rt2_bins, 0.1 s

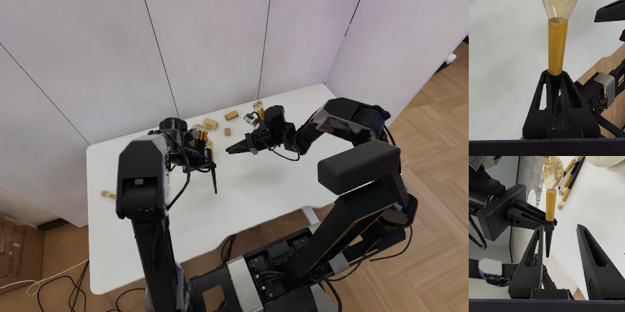R 371 38 168, 23 92 -31, 25 -36 -90, 36. L 349 116 149, 1 -61 -79, -33 -75 58, 12. Camera -44 193 802, 51 -21 -83, -37 -93 0

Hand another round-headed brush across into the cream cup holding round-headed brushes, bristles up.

0 127 131 128 131 131 129 160 127 127 128 127 128 126 255
